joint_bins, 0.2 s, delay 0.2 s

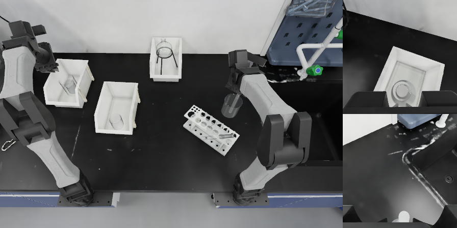R joints 5 94 74 -35 28 32, 397 -316 124, 55 -43 -72, -59 -81 2, 43. L joints 20 114 113 -51 4 1, 464 450 177, 61 15 -78, 29 -96 4, 13. Camera -141 -31 827, 52 0 -86, 0 -100 0

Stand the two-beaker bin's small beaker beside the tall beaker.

128 127 128 129 128 128 146 128 128 128 128 128 128 46
